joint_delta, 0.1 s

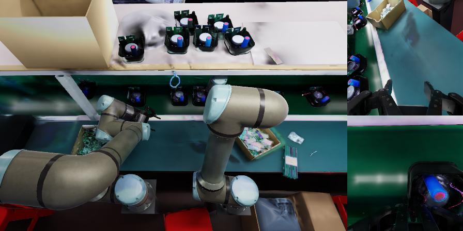R joints 82 -67 120 -166 -88 -6, 611 -163 53, 39 0 -92, 0 100 0, 15. L joints 84 -97 143 -148 -130 -68, 346 157 132, 7 -65 -76, -84 37 -40, 65. Camera -126 37 1038, 50 2 -86, 2 -100 -2

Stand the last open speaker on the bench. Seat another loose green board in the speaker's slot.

R496486518470506498501 L503496501502504511499
